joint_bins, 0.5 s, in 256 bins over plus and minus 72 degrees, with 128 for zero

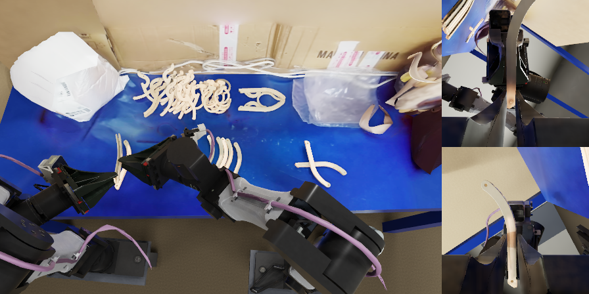R joints 55 95 36 37 -12 112, 199 172 133, 35 87 -36, -54 -13 -83, 12. L joints 60 83 28 -87 70 22, 155 191 156, 68 -70 -21, 50 23 84, 9. Camera 11 -41 815, 33 2 -94, 8 -100 1

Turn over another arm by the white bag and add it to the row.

128 128 128 128 128 128 0 128 128 128 128 128 128 73
